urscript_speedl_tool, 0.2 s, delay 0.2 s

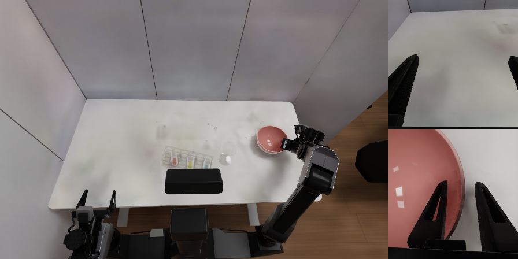R 467 906 508, -4 74 68, 97 19 -16, 28. L -332 819 230, -1 5 100, 100 4 1, 98. Camera 965, 2 84 53, 100 -3 0

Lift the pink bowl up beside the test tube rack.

speedl(in_tool([0.005, 0.001, -0.003, 0.02, 0.01, 0.01]), a=5) # right
rq_move(255) # right
speedl(in_tool([0.000, 0.000, 0.000, 0.00, 0.00, 0.00]), a=5) # left
rq_move(0) # left
